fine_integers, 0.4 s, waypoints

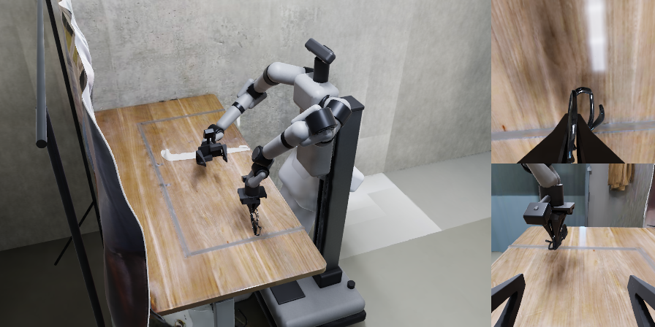R 401 -76 149, 1 100 0, 100 -1 0, 89. L 342 186 75, 1 0 -100, -99 16 -1, 6. Camera 856 1487 1252, -29 -77 -56, -94 35 0
40069,-7619,14908,-12127,-12052,-12150,8925,34210,18645,7460,-20266,23894,-119,627

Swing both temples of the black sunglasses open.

40086,-7630,14923,-12131,-12054,-12156,8924,34529,13326,11306,-22280,26008,-5164,0
